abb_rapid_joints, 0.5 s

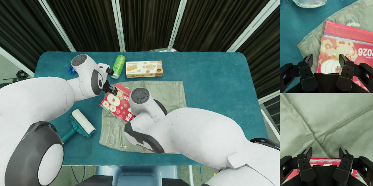R joints 11 23 17 -135 -16 156 118, 439 2 21, 0 0 -100, -85 53 0, 60. L joints 1 30 -5 -120 -19 146 -12, 569 182 27, -4 -22 -97, -34 -91 22, 56. Camera 250 -5 867, 36 1 -93, 4 -100 0
T_ROB_R: MoveAbsJ [11.0,23.3,16.8,-135.0,-16.0,156.4,118.0], vmax, fine, tool0;
T_ROB_R: g_MoveTo 59.5;
T_ROB_L: MoveAbsJ [0.8,29.7,-4.9,-119.5,-18.7,145.9,-12.3], vmax, fine, tool0;
T_ROB_L: g_MoveTo 56.2;

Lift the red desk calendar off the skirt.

T_ROB_L: MoveAbsJ [0.8,29.1,-4.9,-120.1,-18.9,145.8,-12.4], vmax, fine, tool0;
